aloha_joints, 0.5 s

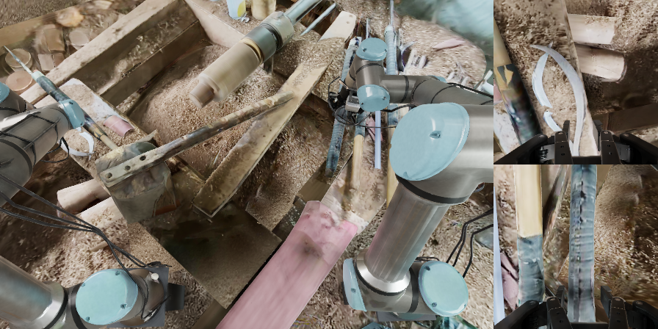R joints 85 -64 103 -129 -90 12, 597 -297 51, 1 0 -100, 28 96 0, 54. L joints 109 -70 109 -144 -86 -16, 526 732 94, 20 15 -97, -59 80 0, 36. Camera -17 48 968, 42 1 -91, -2 -100 -2
[1.904, -1.214, 1.907, -2.513, -1.493, -0.285, 0.41, 1.491, -1.120, 1.806, -2.258, -1.570, 0.208, 0.61]

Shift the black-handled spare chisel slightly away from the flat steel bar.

[1.904, -1.214, 1.907, -2.513, -1.493, -0.285, 0.40, 1.491, -1.088, 1.825, -2.308, -1.570, 0.215, 0.62]
